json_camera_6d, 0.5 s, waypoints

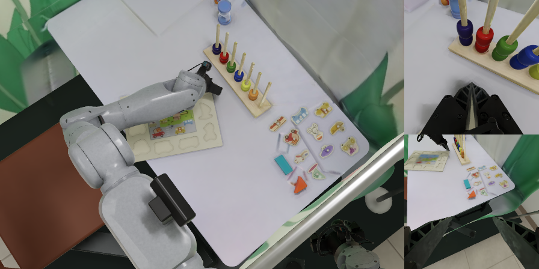R 343 252 1587, -14 -33 93, 97 -24 6, 78. L 13 -176 1875, 22 -22 95, 91 41 -11, 0. Camera 1780, 0 -26 -97
{"right": {"position": [0.343, 0.252, 1.587], "rotation": [-0.200, -0.916, -0.349, 0.970, -0.236, 0.065], "gripper": 0.078}, "left": {"position": [0.013, -0.176, 1.875], "rotation": [0.365, -0.885, -0.290, 0.905, 0.410, -0.112], "gripper": 0.000}}

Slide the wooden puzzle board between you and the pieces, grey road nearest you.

{"right": {"position": [0.343, 0.251, 1.588], "rotation": [-0.201, -0.915, -0.349, 0.969, -0.238, 0.065], "gripper": 0.078}, "left": {"position": [0.017, -0.170, 1.874], "rotation": [0.371, -0.882, -0.289, 0.903, 0.416, -0.110], "gripper": 0.000}}
